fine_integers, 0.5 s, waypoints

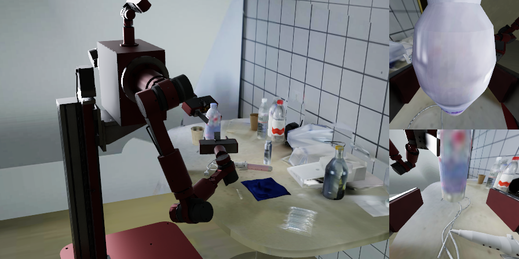R 399 -30 152, 37 93 -10, 93 -37 1, 91. L 433 64 217, 18 -92 -36, -98 -19 1, 70. Base. Head 0 49. Camera -444 -1631 860, 39 85 -34, 91 -42 0
39850,-2979,15157,-15656,-10805,-14254,9150,43278,6407,21688,16385,-13449,11240,7028,0,0,0,1,8482

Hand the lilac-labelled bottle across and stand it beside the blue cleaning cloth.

42317,4803,14944,-15671,-10804,-14242,9200,43277,6398,21708,16389,-13445,11234,2950,-4,1,-1,0,8468
